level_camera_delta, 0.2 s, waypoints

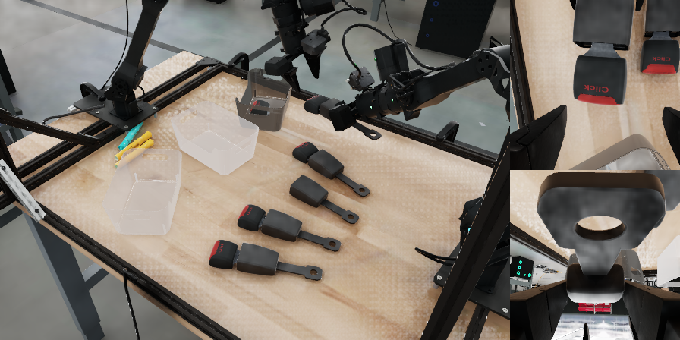R 201 584 893, -51 59 62, -77 1 -64, 50. L 122 538 956, 33 94 -12, -71 16 -69, 61. Camera 705, 0 65 76, 100 0 0

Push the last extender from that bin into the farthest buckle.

R512508496501503501459
